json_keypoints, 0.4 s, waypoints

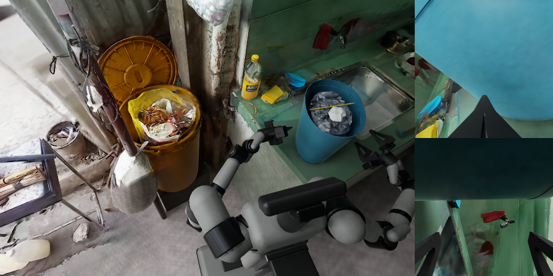R 297 -531 139, 93 34 10, -5 -15 99, 89. L 422 -253 149, 8 -100 -4, -83 -4 -56, 0. Base. Camera -82 228 991, 54 -14 -83, -26 -97 -1
{"right": {"points": [185.1, -572.2, 126.8, 300.1, -523.3, 85.1, 294.3, -539.1, 192.7]}, "left": {"points": [412.3, -133.9, 153.8, 413.4, -253.8, 143.0, 430.0, -253.0, 154.1]}, "base": [0.0, 0.0, 0.000]}

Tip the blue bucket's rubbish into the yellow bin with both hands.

{"right": {"points": [185.1, -572.1, 126.9, 300.2, -523.2, 85.4, 294.3, -539.1, 193.0]}, "left": {"points": [412.3, -133.2, 152.6, 413.4, -253.1, 142.0, 430.0, -252.3, 153.1]}, "base": [17.0, -10.5, 0.013]}
